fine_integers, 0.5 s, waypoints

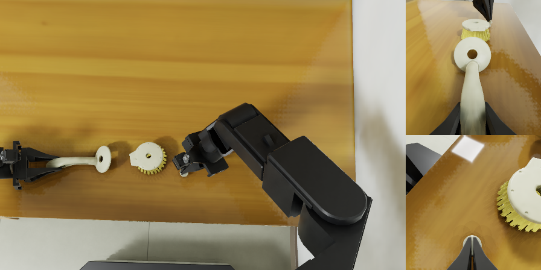R 415 -98 30, -36 58 -73, 84 54 0, 2. L 421 203 29, 14 -95 -29, -99 -14 1, 22. Camera 243 -145 1019, 25 1 -97, 3 -100 0
41548,-9782,3046,-11735,-21400,-4708,152,42118,20308,2947,15445,-13279,11401,2179

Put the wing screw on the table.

41624,-9775,3177,-11827,-21606,-4541,0,42370,20475,3082,15458,-13285,11460,5000
